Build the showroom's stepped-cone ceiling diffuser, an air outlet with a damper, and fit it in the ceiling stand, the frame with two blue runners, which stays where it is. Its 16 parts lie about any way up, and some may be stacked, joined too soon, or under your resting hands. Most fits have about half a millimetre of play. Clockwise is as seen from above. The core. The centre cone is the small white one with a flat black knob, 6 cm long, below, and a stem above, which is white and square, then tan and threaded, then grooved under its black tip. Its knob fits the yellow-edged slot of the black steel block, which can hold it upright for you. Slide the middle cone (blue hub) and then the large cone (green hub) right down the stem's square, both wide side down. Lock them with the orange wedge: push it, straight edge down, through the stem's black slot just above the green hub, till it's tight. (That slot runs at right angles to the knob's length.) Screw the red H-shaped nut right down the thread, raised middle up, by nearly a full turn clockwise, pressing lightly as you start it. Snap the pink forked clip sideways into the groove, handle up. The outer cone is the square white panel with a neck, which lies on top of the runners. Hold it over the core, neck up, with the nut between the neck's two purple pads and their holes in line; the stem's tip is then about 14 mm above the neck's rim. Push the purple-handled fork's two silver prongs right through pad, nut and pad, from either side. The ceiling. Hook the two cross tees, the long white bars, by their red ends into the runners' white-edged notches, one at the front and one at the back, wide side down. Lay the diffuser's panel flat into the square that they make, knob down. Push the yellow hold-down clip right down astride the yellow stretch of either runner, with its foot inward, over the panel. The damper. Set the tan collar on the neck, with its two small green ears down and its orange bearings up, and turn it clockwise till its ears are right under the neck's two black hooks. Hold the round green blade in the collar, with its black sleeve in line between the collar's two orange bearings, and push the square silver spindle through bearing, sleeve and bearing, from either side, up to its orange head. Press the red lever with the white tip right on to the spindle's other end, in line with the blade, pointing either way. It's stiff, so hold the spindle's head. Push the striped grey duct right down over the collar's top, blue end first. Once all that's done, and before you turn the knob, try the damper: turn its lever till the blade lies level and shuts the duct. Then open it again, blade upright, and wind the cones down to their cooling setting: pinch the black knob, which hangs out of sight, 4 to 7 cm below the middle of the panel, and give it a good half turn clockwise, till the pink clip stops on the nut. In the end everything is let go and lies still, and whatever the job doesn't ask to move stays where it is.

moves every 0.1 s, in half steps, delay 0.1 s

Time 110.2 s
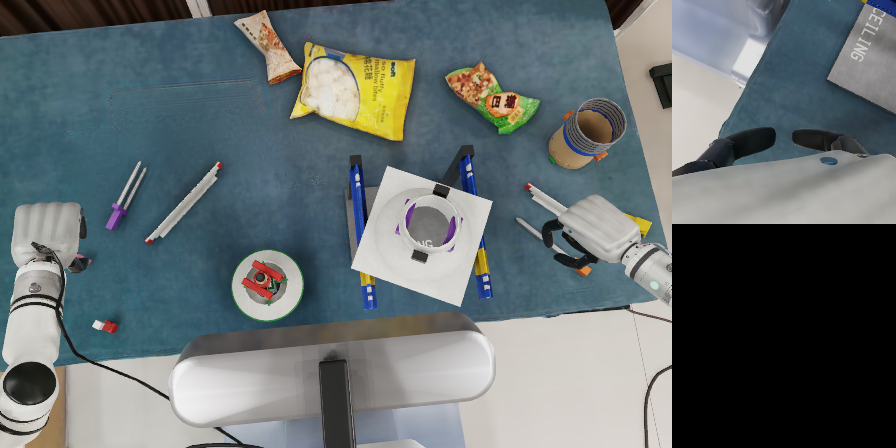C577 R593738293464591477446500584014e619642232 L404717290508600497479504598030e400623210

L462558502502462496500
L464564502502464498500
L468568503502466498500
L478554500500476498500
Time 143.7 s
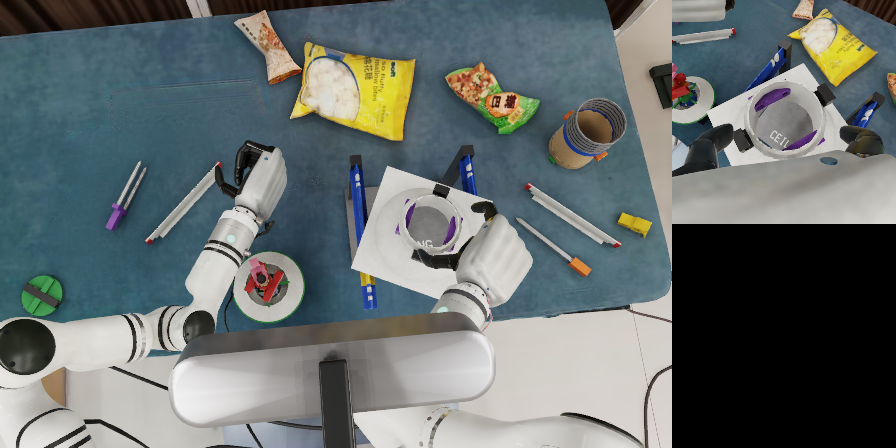C577 R541695291458577549576500565091e544606228 L459723332438560550573521565051e422649249

L497490546482482494500
L496498544479474492500
L505496529483470490500
L510504505487468491500
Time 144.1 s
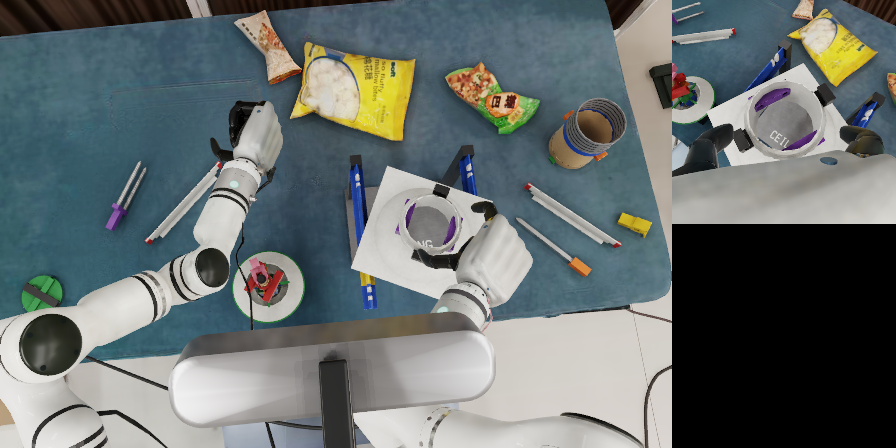C577 R541695291458577549576500565091e544606228 L457721340434569530561526575051e433642252

L516512477493466491500
L516512463499464492500
L517516445503464492500
L520518436505464492500
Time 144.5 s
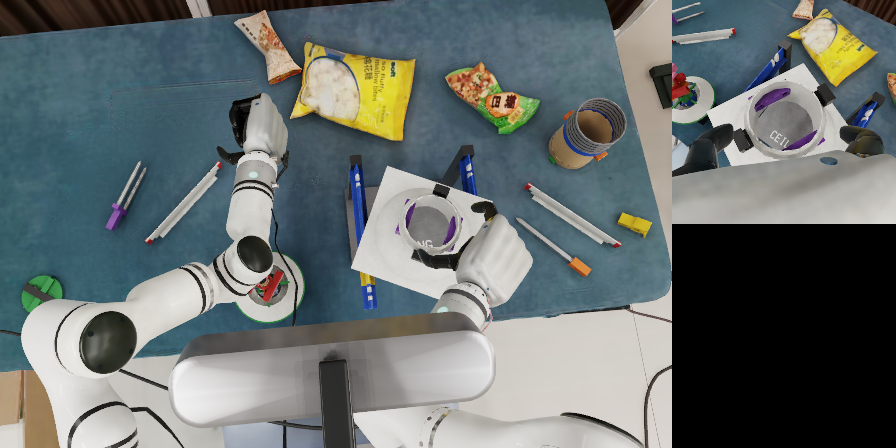C577 R541695291458577549576500565091e544606228 L460723334434574512541523588051e446640254

L521518430505466494500e568514503
L521518428505464494500e570516501
L519516428506464497500
L521518428507466495500
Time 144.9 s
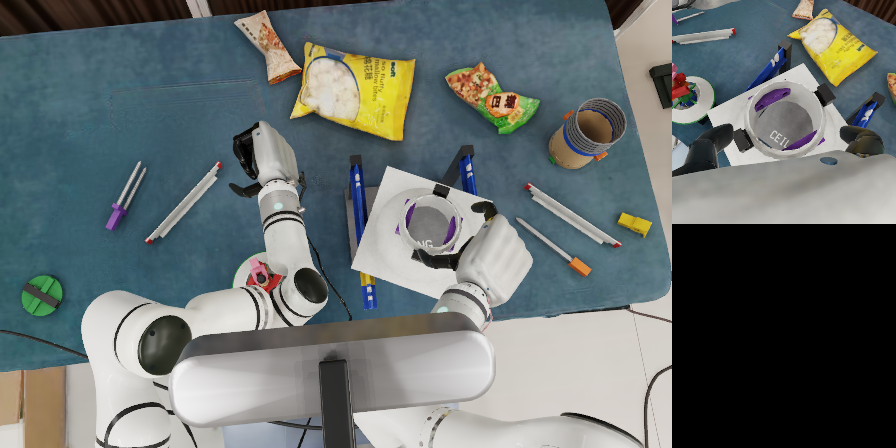C577 R541695291458577549576500565091e544606228 L463725320437578498517517597052e459644254

L519518428507466495500
L519518430507464495500
L519518428505464494500
L519518426505464492500
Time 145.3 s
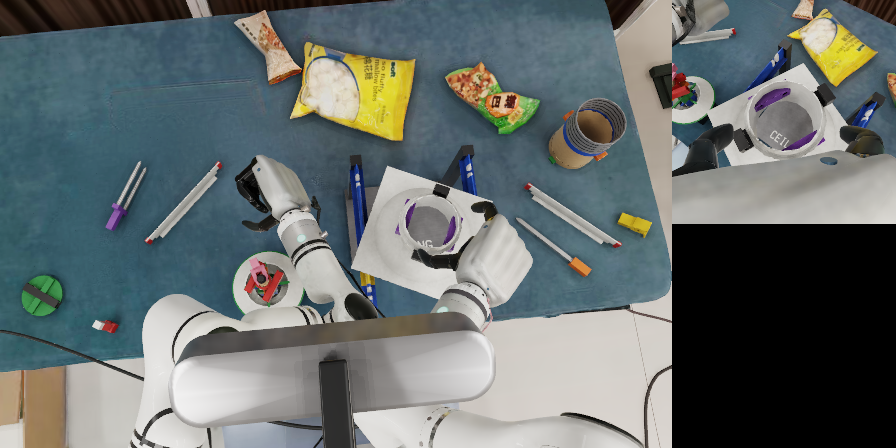C577 R541695291458577549576500565091e544606228 L467728306444581486492511599052e470649252

L512512457502480496500
L510510463502484498500
L510508457504478496500
L512512455502478496500
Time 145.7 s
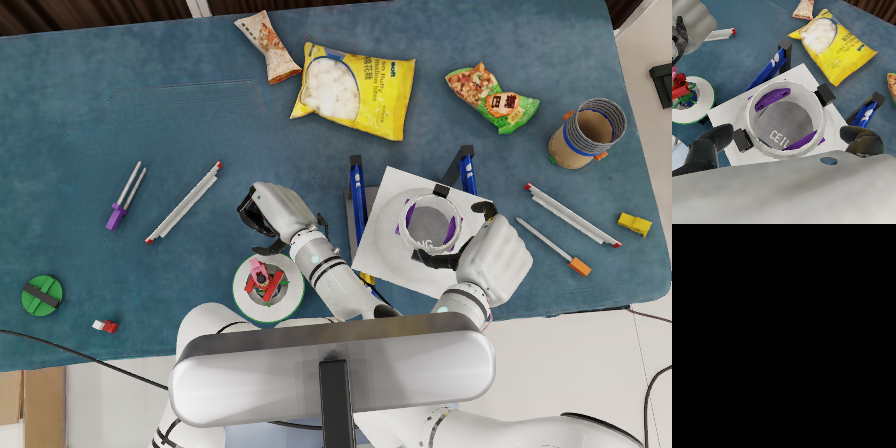C577 R541695291458577549576500565091e544606228 L470730295451584479473508596052e477654250

L507508475502488500500
L504506478502490500500
L504506476502490498500
L506506477500490498500
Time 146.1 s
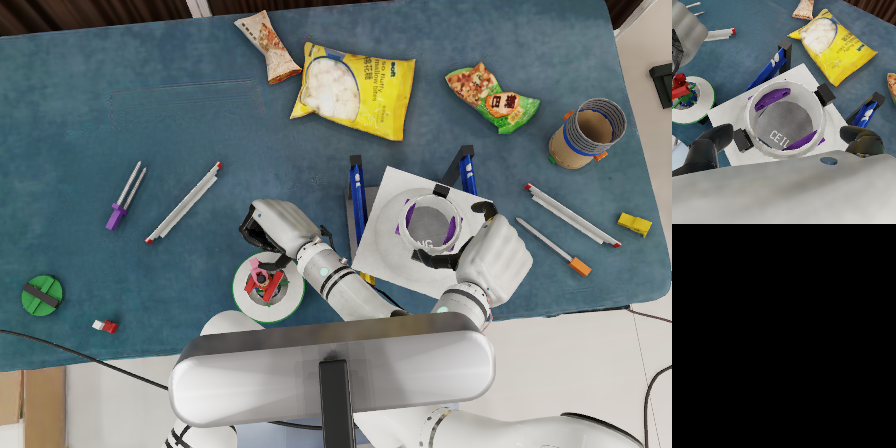C577 R541695291458577549576500565091e544606228 L471731291453585477466507594052e480656249

L506506480500492498500
L504506484502492498500
L504506484500492500500
L504504484500494500500
